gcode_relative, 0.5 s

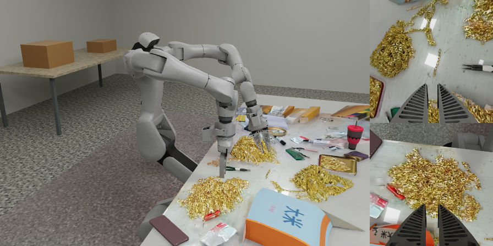R 198 -300 131, 0 0 -100, -10 100 0, 29. L 337 65 103, 37 -12 -92, -92 -18 -35, 23. Base. Camera 485 -1617 849, -31 89 -34, 94 33 0

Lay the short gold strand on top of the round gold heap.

T1 G91 G1 X0.0 Y0.0 Z0.0 A0.0 B0.0 C0.0 S30.2
T2 G91 G1 X26.5 Y-45.1 Z-41.4 A5.3 B12.8 C-10.5 S24.0
